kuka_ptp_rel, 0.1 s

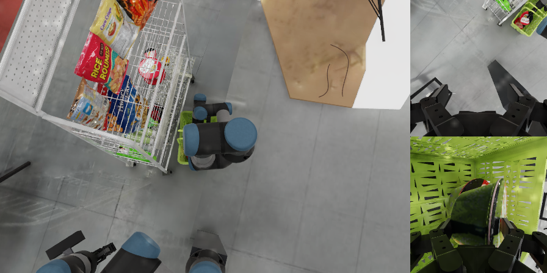R joints -251 91 -54 -80 -82 -263, 222 -379 -744, -10 73 -67, -10 66 74, 68. L joints -205 -117 115 -89 -90 18, 330 246 296, 0 0 -100, -68 -74 0, 85. Camera 61 18 1297, 5 -20 -98, -97 -25 0

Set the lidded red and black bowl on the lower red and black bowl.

R: PTP_REL {A1 -0.04, A2 -0.76, A3 2.14, A4 0.23, A5 0.25, A6 0.15}
R: GRIP(58.4)
